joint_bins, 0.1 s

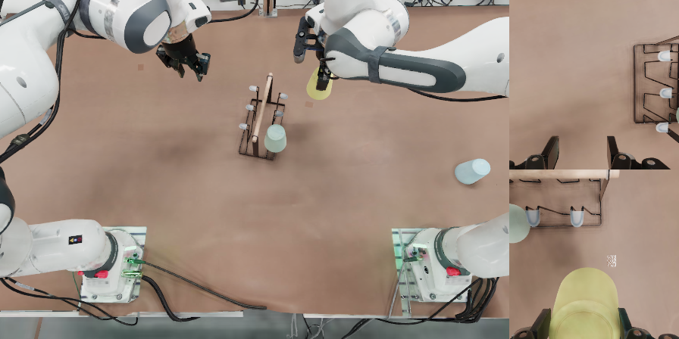R joints 16 11 23 -106 -7 117 -34, 483 -151 265, 2 -2 -100, 97 -22 2, 62. L joints 9 -1 -40 -113 -2 112 -18, 465 224 320, 0 0 -100, -23 -97 0, 46. Camera -42 32 1050, 30 2 -95, -1 -100 -3

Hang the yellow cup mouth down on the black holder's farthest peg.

131 133 128 135 126 125 132 67 128 128 128 128 128 128 128 139
